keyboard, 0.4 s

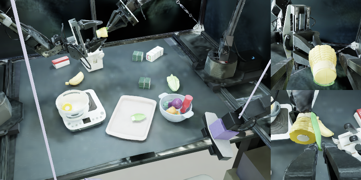R -104 499 1011, -78 55 -29, -36 -3 93, 4. L -128 494 977, 94 -16 31, 17 99 -2, 58. Camera 744, 0 62 78, 100 0 0

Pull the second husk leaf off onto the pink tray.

R> x4 L> s1 x1
